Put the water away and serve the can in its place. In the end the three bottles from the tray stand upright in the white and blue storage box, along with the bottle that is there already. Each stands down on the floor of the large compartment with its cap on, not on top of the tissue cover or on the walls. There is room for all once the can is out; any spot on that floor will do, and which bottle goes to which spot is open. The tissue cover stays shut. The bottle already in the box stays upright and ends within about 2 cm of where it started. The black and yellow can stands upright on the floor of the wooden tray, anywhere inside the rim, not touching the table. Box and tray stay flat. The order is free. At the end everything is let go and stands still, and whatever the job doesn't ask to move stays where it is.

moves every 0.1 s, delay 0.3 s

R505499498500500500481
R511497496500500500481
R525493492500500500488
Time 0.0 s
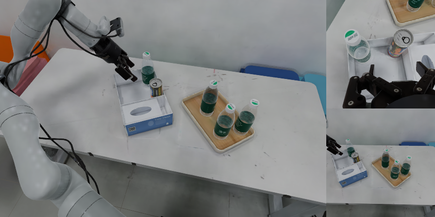C553 R474652407554584506522493403085e367620376

R537490488
R550487483502500499500
R557485481504500498500
R559483479505500497500
R559482478504499497500
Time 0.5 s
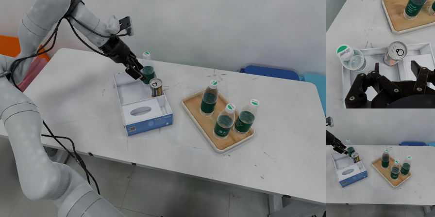C553 R485649404555583507524492403067e373617380

R559481478504499497500
R559481477505500497500
R559481477505500497500
R559482477504500497500
R553489481
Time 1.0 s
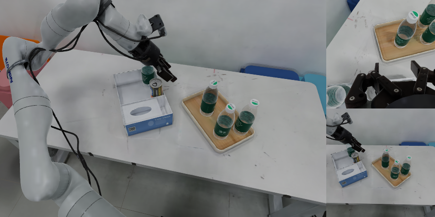C553 R517639394559579515528497404067e395607388

R547497484
R532505492
R519508496
R507507500
R502503499
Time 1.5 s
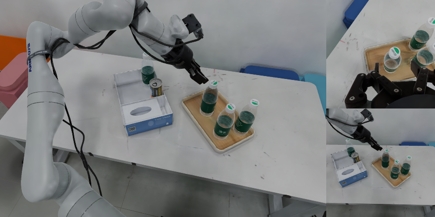C553 R539635387562576518529499404067e413599391

hold
hold
R504504501
R507508502
R513518503
R519525504
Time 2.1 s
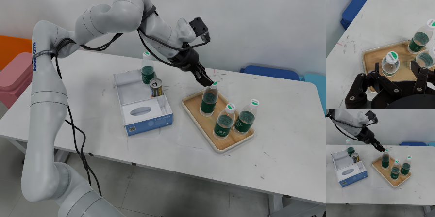C553 R543637387562577518528500404067e417599391

R519526504
R516523503
R511516502
R508512501
R504506501500499500460
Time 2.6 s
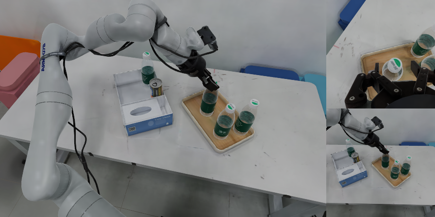C553 R550646389562577518528500404067e422603393

R502503500500499500460
R501500499500500500460
R500500499500500500464
R500500500500500500468
R500500500500500500468
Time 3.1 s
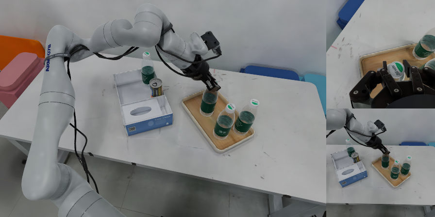C553 R553650390562577519529500404034e424605394

R497495500500500500468
R495490501
R489476502
R484463504
R474449507
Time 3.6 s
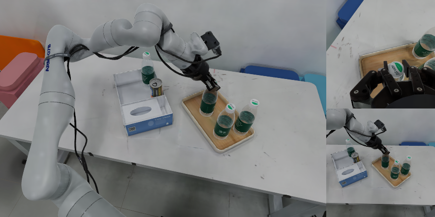C553 R552649389561577518529500404033e423604394

R466443508
R459442511501497498490
R455446512501495498490
R450453515501493499490
R446457517501492499490
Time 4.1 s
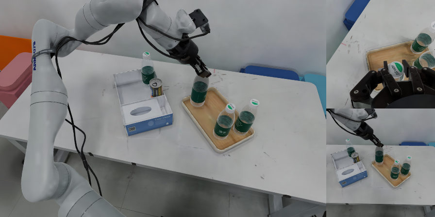C553 R539631391560578518529500404033e416597390

R442466520501490498490
R440472522501489498490
R438482525500490499490
R438489526500490498490
R438499529500490498490e452512484
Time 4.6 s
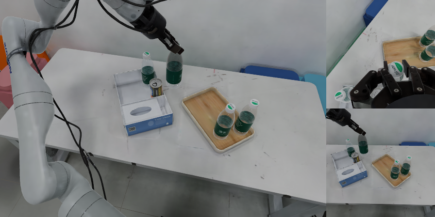C553 R513612399557578527542500409033e400591384

R438506531501490499490e451515482
R441514532500491499490
R444520532500493498490
R454528528500496498490
R462531524
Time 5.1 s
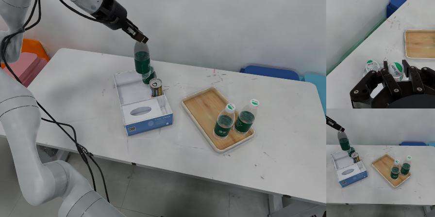C553 R482612412552578536556501417033e380596377

R477525515
R488518508
R497508503
R499502502e496498496
R501498501e498496497
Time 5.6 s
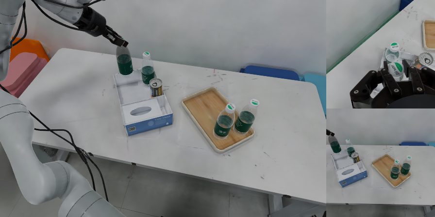C553 R464626423551577538559500420033e365609372

R501495500
R501495501
R500497501
hold
hold
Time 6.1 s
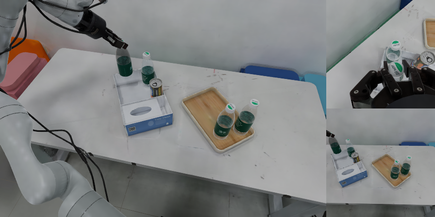C553 R464627423551577538559500420033e363610370

hold
R500507500
R500515500
R499533500
R498546501
R496549501
R496544501
